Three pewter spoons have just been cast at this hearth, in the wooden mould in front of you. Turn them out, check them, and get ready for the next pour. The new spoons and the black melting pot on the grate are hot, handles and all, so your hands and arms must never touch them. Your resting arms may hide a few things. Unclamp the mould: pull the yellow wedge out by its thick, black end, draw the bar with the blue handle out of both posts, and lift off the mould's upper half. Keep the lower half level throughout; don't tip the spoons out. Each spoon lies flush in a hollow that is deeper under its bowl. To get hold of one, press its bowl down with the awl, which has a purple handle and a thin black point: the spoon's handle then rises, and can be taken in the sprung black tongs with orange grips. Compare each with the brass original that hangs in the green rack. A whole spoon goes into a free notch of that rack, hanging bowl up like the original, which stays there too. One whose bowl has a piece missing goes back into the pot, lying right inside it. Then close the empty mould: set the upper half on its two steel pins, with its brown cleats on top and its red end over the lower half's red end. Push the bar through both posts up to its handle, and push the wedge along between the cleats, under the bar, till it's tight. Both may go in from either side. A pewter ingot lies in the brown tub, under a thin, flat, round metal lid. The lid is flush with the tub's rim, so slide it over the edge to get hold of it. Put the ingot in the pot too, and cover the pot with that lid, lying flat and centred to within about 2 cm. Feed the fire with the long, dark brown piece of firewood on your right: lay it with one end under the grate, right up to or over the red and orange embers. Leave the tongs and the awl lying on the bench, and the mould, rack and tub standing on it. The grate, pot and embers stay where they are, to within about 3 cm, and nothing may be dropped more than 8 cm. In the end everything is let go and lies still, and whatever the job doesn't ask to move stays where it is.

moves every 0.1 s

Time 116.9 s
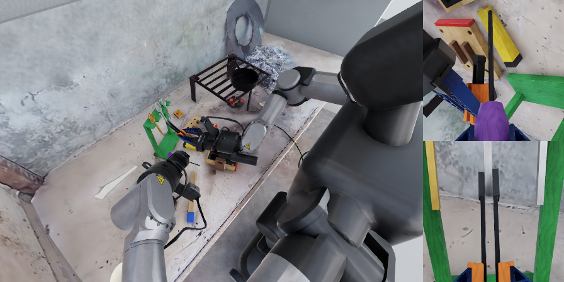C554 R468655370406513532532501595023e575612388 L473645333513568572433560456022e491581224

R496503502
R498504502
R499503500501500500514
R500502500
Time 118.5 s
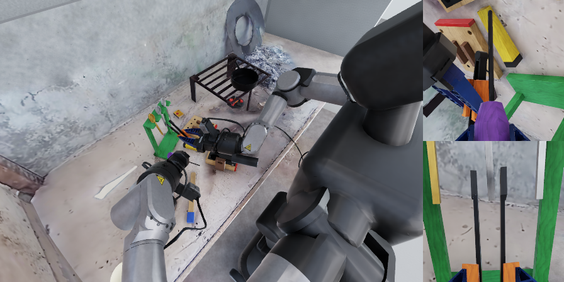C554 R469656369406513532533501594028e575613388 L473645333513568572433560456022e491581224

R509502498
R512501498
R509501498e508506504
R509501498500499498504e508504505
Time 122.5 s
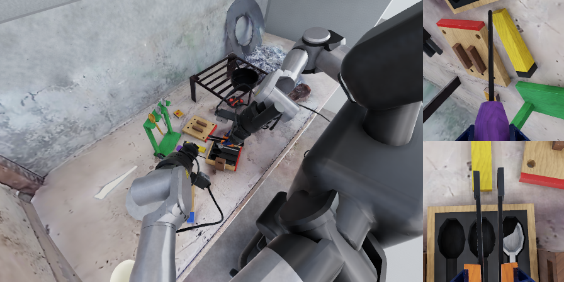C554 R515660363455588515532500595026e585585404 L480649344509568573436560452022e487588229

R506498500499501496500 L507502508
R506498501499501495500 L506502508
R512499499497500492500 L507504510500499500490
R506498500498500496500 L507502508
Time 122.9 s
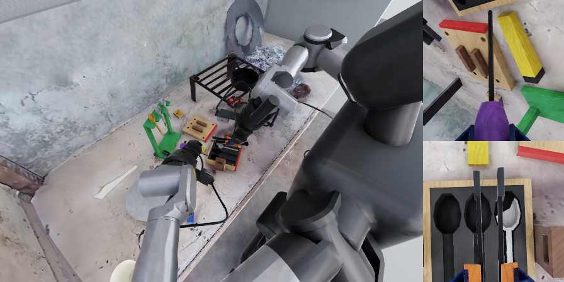C554 R519660362463592513532500595026e585583403 L482651347509568573436560452022e486590232

R507498501499500496500 L507502508
R512500499498500492500 L506503510500499500490
R507499500498500495500 L506502507
R506498500498500495500 L506502508
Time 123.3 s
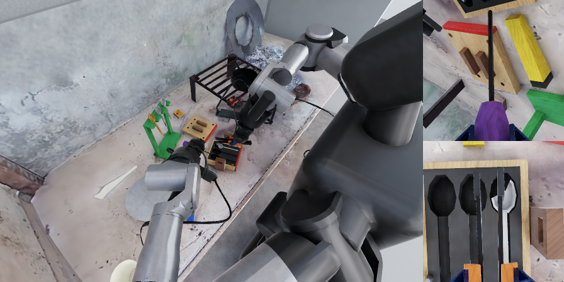C554 R523660362471595510532500595026e585582404 L484652350508568573437560451022e485593234

R512499499497500492500 L507504510500499500490
R513499500497500491500 L509504512
R513499499497500492500 L509504512500499500490
R507499500499501495500 L506502508
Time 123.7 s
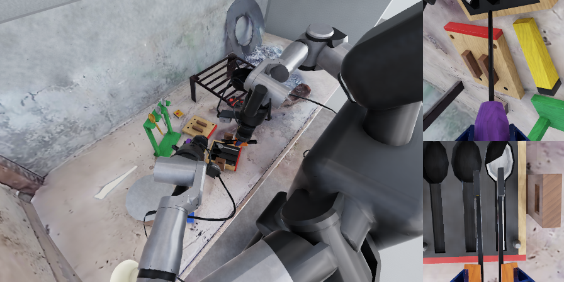C554 R528660362482598506532500595026e585582403 L486653354506568573438560450022e484596237

R506499500499500496500 L506502507
R509500498498500494500 L505503508
R510500499497500493500 L506503509500499500490
R508500499498500494500 L505502508
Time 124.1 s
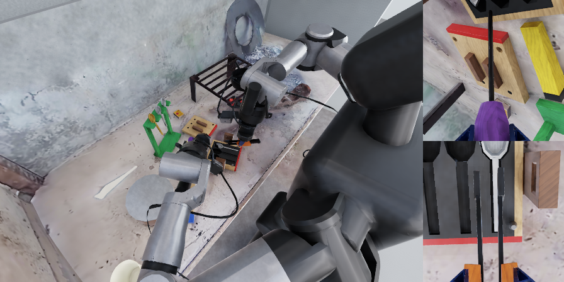C554 R532660361490599504532499595026e584582403 L488654357506568573439560449022e483599240

R507499499498500495500 L506502507
R508500498498500495500 L505502507
R505500499499500497500 L504501505500499500490
R505500498499500497500e499496499 L503501505
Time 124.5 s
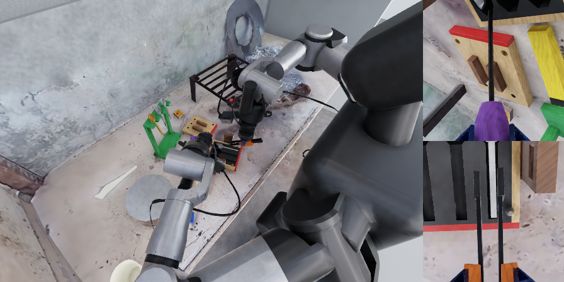C554 R535660361497600502532499595026e584582403 L490655359505568573439560448022e483602242

R506500498498500496500 L504501505
R505500500499500497500 L504501505
R505500500499500497500 L503501504
R505500499499500497500 L502501504
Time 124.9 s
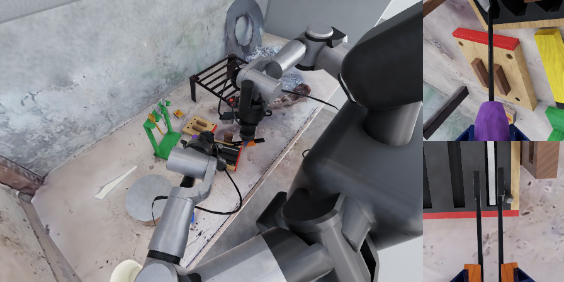C554 R537660361502600500532500595026e583581403 L491656361505568573439560448022e483603244

R504500499499500497500 L502501504500499501490
R504500499 L502501503
R504500499499500498500 L504501503
R505500499499500497500 L502502503
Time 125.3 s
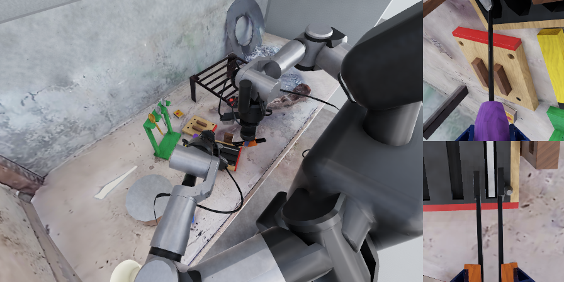C554 R539660361505600499532499595026e583581402 L492656362504568573439560448022e483605245

R504500499499500497500 L503502504
R504500499499500497500 L502501504
R504500499 L502500504
R504500499499500497500 L502501503500499500490
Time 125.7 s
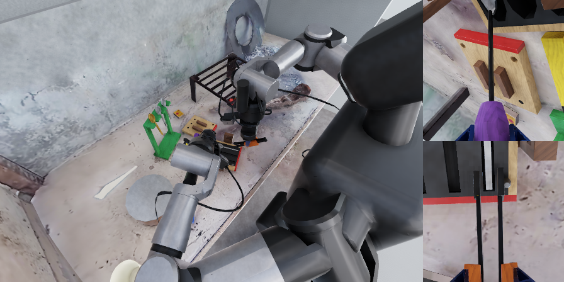C554 R540660360508600498532499595026e583582402 L492657363503568573439560448022e483606246

R505500499499499497500 L502501503
R503501499 L503501503
R502501499e500494500 L501501501
R502500499e500494500
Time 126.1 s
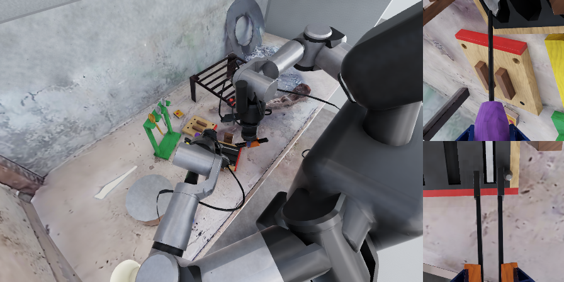C554 R541661360510599497532499595026e582581402 L493657364503568574439560447022e483607247

hold
hold
hold
R500502500499500499500 L502503501
R499504500 L505507502
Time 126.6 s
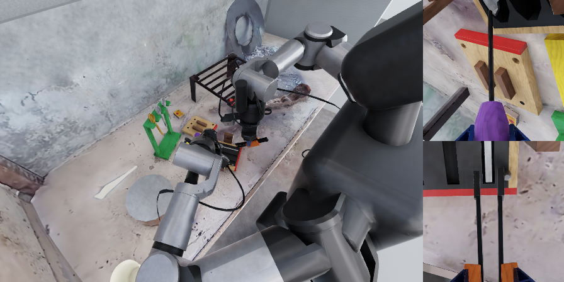C554 R541661360511599497531499595026e582581402 L493658364503568574439560448022e483607247

R499506500 L506508501
R499507499 L505508500
R498507500500500499500 L503507500
R498506500 L502506500
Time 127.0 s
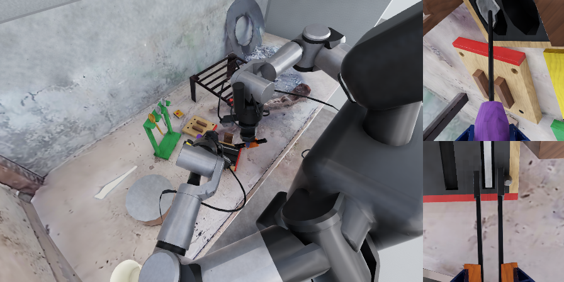C554 R541663361512599497532499595026e582582401 L495661365503568573439560447022e483610248

R499506500499500498500 L500505500
R499506499 L501505500
R500504499 L501505500
L501505501
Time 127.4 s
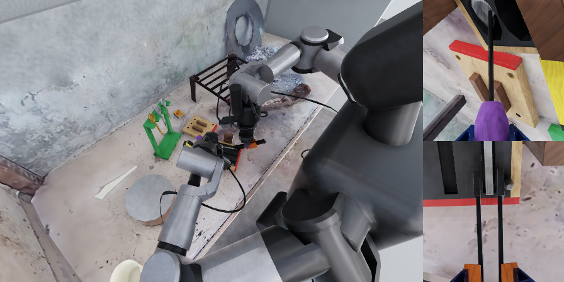C554 R540664361513599496532500595026e581583401 L495662365503568573439560447022e484611248

L501503501
hold
R500501500500500500490
hold
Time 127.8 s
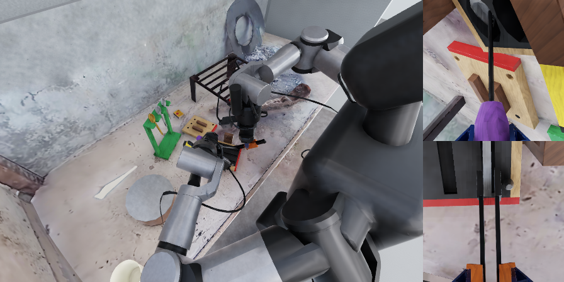C554 R541665361513599496532500595023e581583401 L495663365503568573439560447022e484611248

R500500500500500500477
R500500499500500500478
R500500499500500500479 L498496499
R500500500500500500479 L496491497
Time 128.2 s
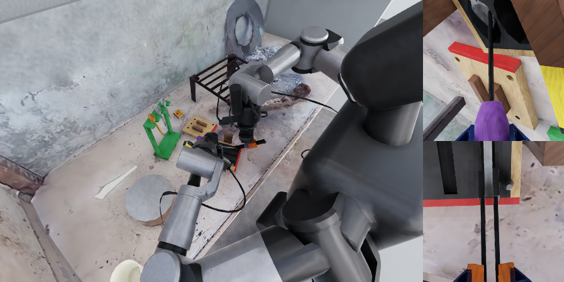C554 R541665361513599496532500595023e581583401 L495663364503568573440560447022e484611248

L493486497
L493485499
R500496500 L493486498
R500492500 L493486496500502500490
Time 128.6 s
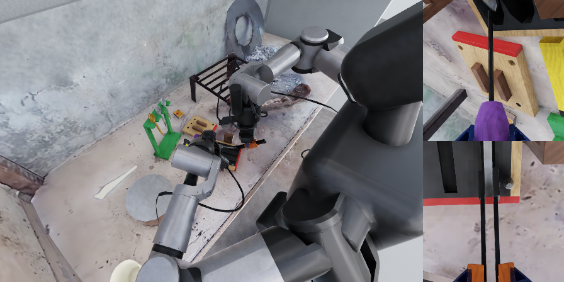C554 R541664360514599496532500595023e581583401 L493657363504568573440560448022e483606246

R499489500 L493487494500505500490
R499489500e500488499 L492487493501505501490
R499488500e500487499 L493488492501505501490
R499487501 L494489492500506500490
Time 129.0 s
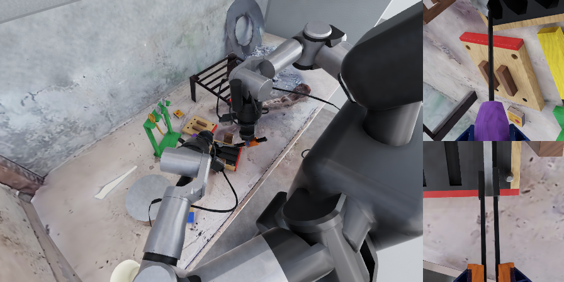C554 R540660360513599496532500595023e581579401 L491654360510568573436560453022e482601243

R500486501 L493489492500506500490
R500485501 L492488492501506501490
R500485501 L492488492501506501490
R500485500 L493490492500505500490
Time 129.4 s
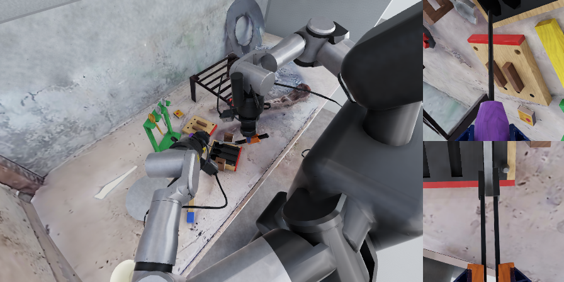C554 R541655360514599496532500595023e581576401 L489649356517568572431560460022e483596240

R500485500 L494491491500505500490
R500485500e502484498 L493490491500506500490
R500490500e501487498 L494494494500503500490
R499496502 L497497499
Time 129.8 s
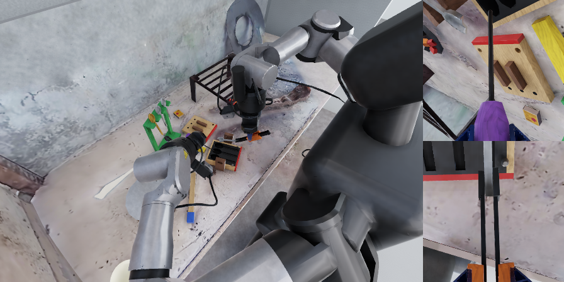C554 R541650360513599496531500595023e582572400 L487646353522568570428560465022e483595239

hold
hold
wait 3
R499498504e503499502
R498492516500503503490e512497507
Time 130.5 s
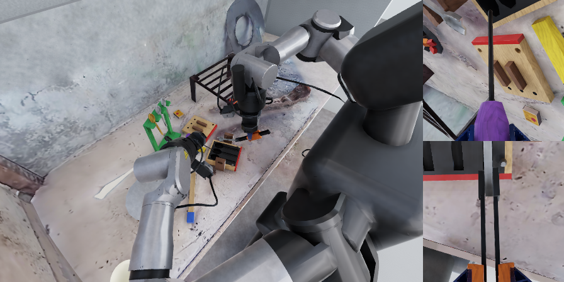C554 R541649362513599496532500595023e584571401 L487646353522568570428560465022e483595239

R496484534501507506490e525493514
R498477549502509508490e537491518
R503472561502511510490e547489519
R509467569503512511490e556488518
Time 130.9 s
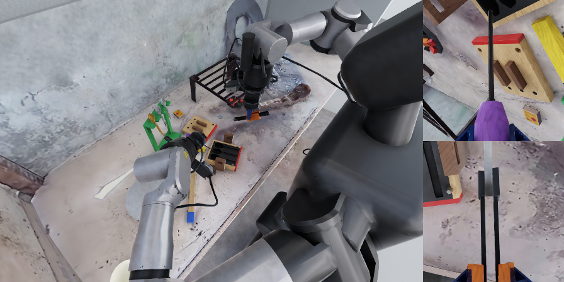C554 R541639383500600498543502590023e599567408 L487646353522568570428560465022e483595239

R517464574505513511490e560488513
R526462573507514511490e562488508
R533463569508514510490e561489502
R536465560508512508490e556491497
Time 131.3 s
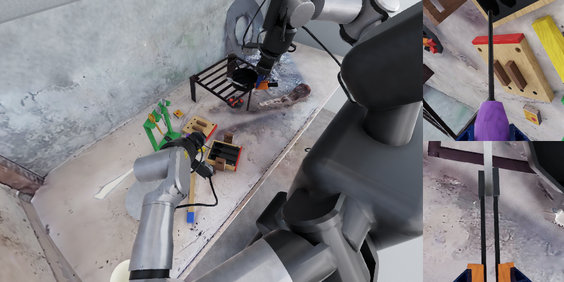C554 R550626408487599507557502582023e621563411 L487646353522568570428560465022e483595239

R535470549507510507490e547492493
R529477536506508505490e536494493
R519486522504505503490e521497495
R508495508e508499498
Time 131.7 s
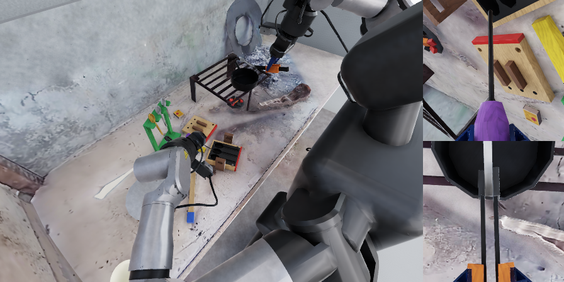C554 R562616424481597517566500575023e636561408 L487646353522568570428560465022e483595239

R502500502
hold
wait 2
R499505502496500495490 L503498495499496496490
R497509504492500491490 L507496491497493492490
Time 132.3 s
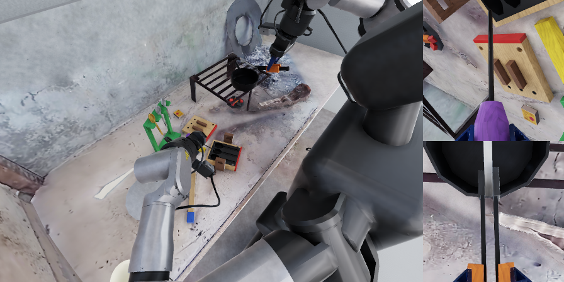C554 R562617425486598514566499575023e633561409 L488645352522567571432562461022e483594237

R496506502494501494490 L505499492498496495490
R496506502494501494490 L505499492498495495490
R496508503492500491490 L508498490497492492490
R496507501494500494490e478496500 L506499493498495495490
